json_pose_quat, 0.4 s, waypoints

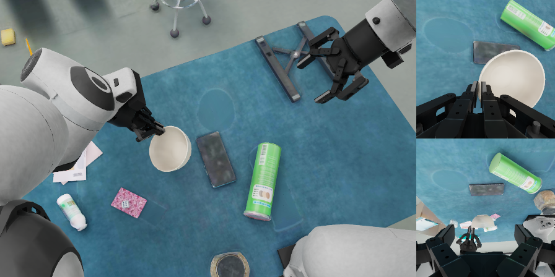R 365 -297 292, -3 67 -75, -100 -1 3, 85. L 425 48 142, -17 -52 -83, -98 1 20, 5. Camera 83 17 891, 35 -11 -93, -29 -96 0
{"right": {"position": [0.365, -0.297, 0.292], "rotation": [0.239, -0.660, 0.661, 0.265], "gripper": 0.085}, "left": {"position": [0.425, 0.048, 0.142], "rotation": [0.260, 0.691, -0.663, 0.124], "gripper": 0.005}}

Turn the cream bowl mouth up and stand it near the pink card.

{"right": {"position": [0.347, -0.368, 0.303], "rotation": [0.140, -0.633, 0.744, 0.158]}, "left": {"position": [0.425, 0.053, 0.120], "rotation": [0.142, 0.728, -0.670, 0.004], "gripper": 0.000}}
